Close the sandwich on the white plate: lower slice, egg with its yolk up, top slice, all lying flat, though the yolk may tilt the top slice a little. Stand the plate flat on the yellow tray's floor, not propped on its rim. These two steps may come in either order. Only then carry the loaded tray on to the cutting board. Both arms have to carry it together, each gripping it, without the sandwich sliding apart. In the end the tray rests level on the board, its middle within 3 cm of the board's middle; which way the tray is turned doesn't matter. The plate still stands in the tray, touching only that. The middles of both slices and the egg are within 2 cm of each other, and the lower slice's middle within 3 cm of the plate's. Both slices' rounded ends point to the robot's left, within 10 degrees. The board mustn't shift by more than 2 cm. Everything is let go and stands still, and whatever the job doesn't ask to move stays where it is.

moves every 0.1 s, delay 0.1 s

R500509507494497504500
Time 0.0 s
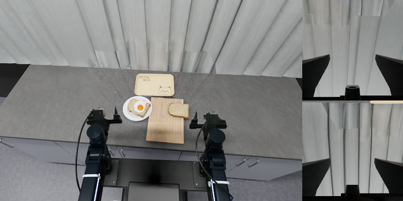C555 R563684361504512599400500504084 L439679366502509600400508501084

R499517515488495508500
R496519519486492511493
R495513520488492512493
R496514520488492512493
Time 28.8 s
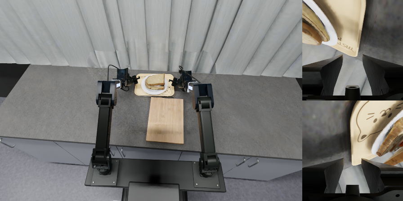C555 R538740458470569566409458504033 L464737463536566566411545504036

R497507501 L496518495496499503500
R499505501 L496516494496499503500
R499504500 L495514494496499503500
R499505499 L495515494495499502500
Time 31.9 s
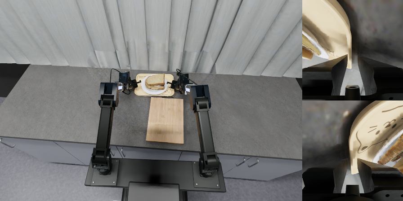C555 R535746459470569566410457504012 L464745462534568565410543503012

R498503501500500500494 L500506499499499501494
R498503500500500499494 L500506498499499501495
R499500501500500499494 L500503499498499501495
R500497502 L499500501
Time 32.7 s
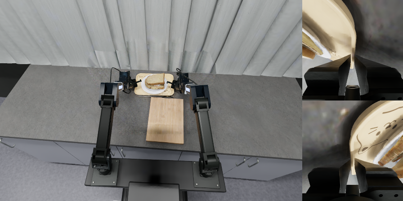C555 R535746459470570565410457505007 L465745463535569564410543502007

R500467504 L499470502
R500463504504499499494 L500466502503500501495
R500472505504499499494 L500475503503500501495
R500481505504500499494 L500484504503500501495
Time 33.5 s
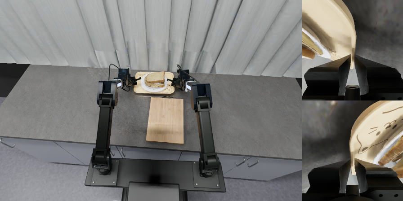C555 R535739457470571563410457506007 L464738461534570562410543501006

R501487507504500499494 L500490505503500501495
R500490506504500499494 L500492504
R500494503 L500497502
R501497502
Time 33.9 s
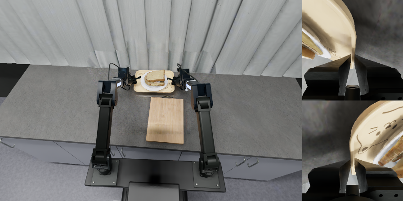C555 R535736459470569565410457505007 L464735462534569564410543502006

R500498502
hold
hold
hold
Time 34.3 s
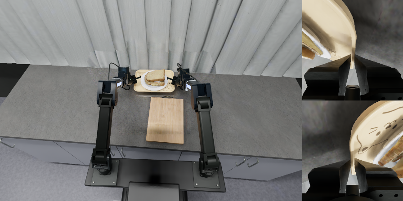C555 R535736459470569566410457504007 L465735463534568565410543503007

hold
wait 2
R502499492 L502500491
R505499483 L504500482
R507497474 L507498473
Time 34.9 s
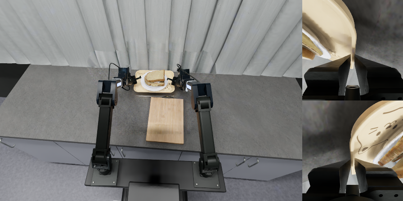C555 R535736457470569566410457504007 L465735460533569564409542502007

R509495470 L509496470
R510495468 L510496468
R510496468 L510496468
R510497468 L509497467
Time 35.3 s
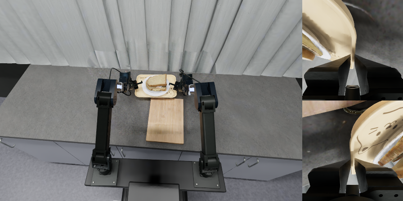C555 R538735445471569566410458505007 L468734448533570564409541502007

R510498468 L509498467
R510498467 L509499467
R510499467 L509499467
R509499467 L509499467
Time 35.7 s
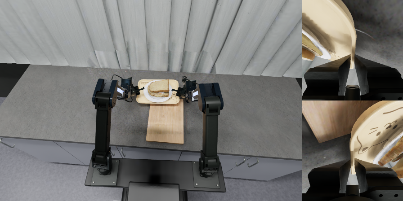C555 R541734431471569566409458504007 L471734435533569564409541502007

R509499467 L509499467
R509499467 L509499466
R509499467 L508500466
R509499466 L508500466
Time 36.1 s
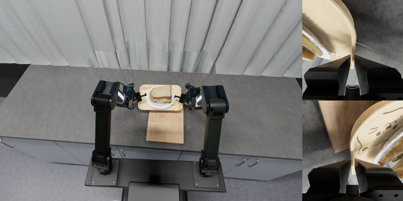C555 R545734418471569566409458504007 L475734422533569564409541503007

R509499466 L508500466
R509500466 L508500465
R508500466 L508500465
R508500465 L508500465
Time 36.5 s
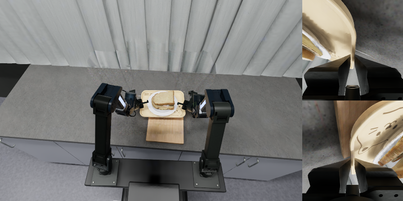C555 R548734405471569567409458504007 L478734409533569564409541503007

R508500465 L508500465
R508500465 L508501465
R508500465 L508501464
R507505470 L506505469
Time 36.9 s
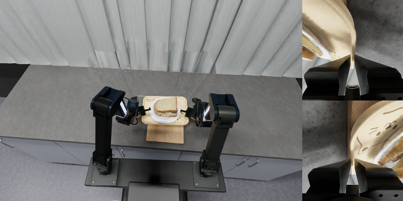C555 R552734392471569567409458504007 L482734396534569565409541503007

R505510475 L505510474
R503514485 L503515485
R500517492 L500518492
R499514497 L499515497
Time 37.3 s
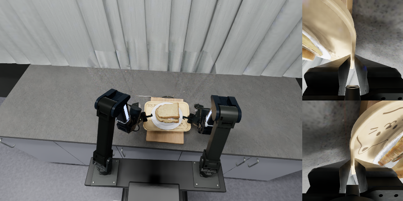C555 R554738385471568567409458504007 L484738388533568565409541503007

R499511497 L499511497
R499507498 L499508498
R499506498 L499506497
R498504497 L499504497
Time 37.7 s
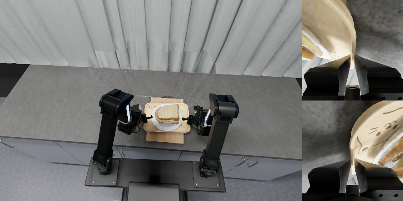C555 R554741385471568568409458503007 L484741388533568565409541503007

R498503496 L499504496
R499503495498500502514 L499504496498500499514
R499502495498500502510 L498503496498500499510
R498501494497499503521 L498502495498500499522
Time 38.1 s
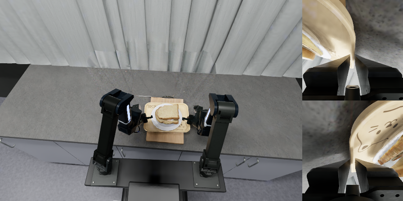C555 R555741386472566569409459502013 L484741389533567566409541503012

R497504490494499504513 L498500495498500498514
R500499488493499504510 L495491496498500498510
R502493486493499505500 L492483497
R506485486493500505500 L489476497498501498500
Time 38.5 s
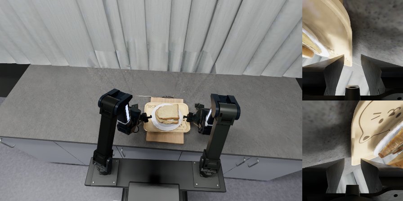C555 R557737388474565571408461502031 L482739389532567567409540503031

R507481485492499505500 L488473494497502498500
R507481485492499505500 L488473494497502498500
R506483484492499506500 L488475494497502498500
R500495484492499506500 L493487493496502498500
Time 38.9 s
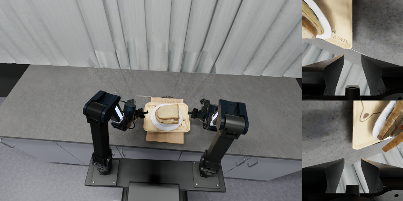C555 R562725388475565572408462502031 L476727390531566568409540503031

R495505485492498506500 L499498493496502498500
R492511486492498506500 L503504493496502497500
R493509489494499506500 L503502495498501497500
R493508490494500506500 L503501496498501497500
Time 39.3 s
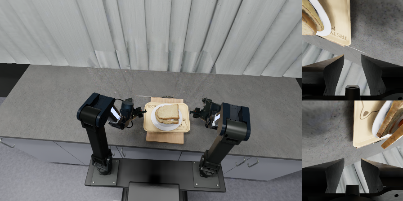C555 R563723387474566570408462502031 L475725389531568566408540503031

R493508490494500506500 L503501496498501497500
R494507491495500505500 L503500497
R496505494497500503500
R498503497
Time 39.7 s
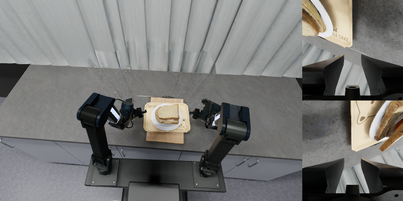C555 R562725385471568568409458503031 L475725388533568565409542503031

R499502498
R500501499
hold
hold
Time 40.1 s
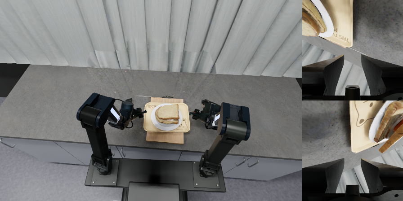C555 R562725384470568567410457504031 L476725388534568565409542503031

hold
hold
hold
hold
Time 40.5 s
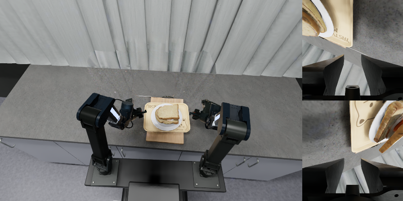C555 R562725384470568567410457504031 L475725388534568565409542503031

hold
hold
hold
hold
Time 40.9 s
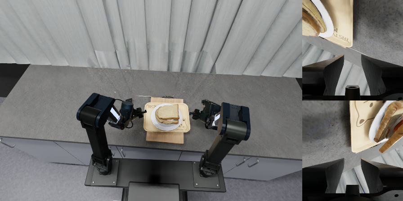C555 R562725384470568567410457504031 L476725388534568565409542503031

hold
hold
hold
